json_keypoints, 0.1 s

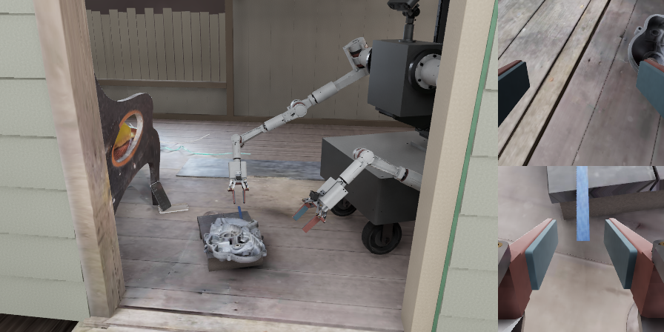R 701 -235 122, 9 61 -79, 99 -14 1, 38. L 642 408 313, 73 3 -68, 4 -100 0, 78. Base. Camera 1113 1644 1000, -22 -91 -34, -97 24 0
{"right": {"points": [690.6, -308.7, 216.3, 672.5, -231.3, 121.8, 730.0, -239.3, 122.1]}, "left": {"points": [553.9, 404.8, 394.5, 643.4, 359.0, 312.7, 639.8, 457.1, 312.7]}, "base": [0.0, 0.0, 0.000]}

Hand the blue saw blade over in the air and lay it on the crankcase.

{"right": {"points": [691.0, -306.1, 210.3, 672.2, -228.8, 115.7, 730.6, -236.9, 115.9]}, "left": {"points": [553.8, 404.8, 394.5, 643.4, 359.0, 312.6, 639.8, 457.2, 312.7]}}
